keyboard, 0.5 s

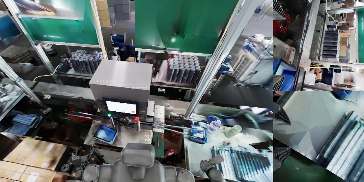R 567 1219 229, 36 92 13, 42 -4 -91, 47. L -432 1073 358, -23 26 94, 97 0 24, 105. Camera 1402, 0 75 66, 100 1 0

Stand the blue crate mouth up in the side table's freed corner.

R> a25 r16 w10 i1 e1 j2 z6
